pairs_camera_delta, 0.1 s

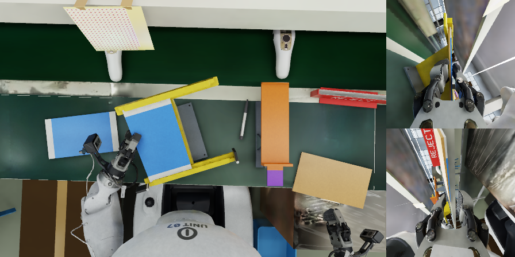R 488 287 946, -11 -96 26, -6 27 96, 26. L -167 21 812, 53 -81 -25, 11 35 -93, 6. Camera 962, -1 -3 -100

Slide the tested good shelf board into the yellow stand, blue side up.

R: position x=+0 y=+0 z=+0 rotation rx=+0.0 ry=+0.1 rz=+0.0 grip=+1 | L: position x=+7 y=-3 z=+1 rotation rx=-0.1 ry=+0.2 rz=+0.1 grip=-6
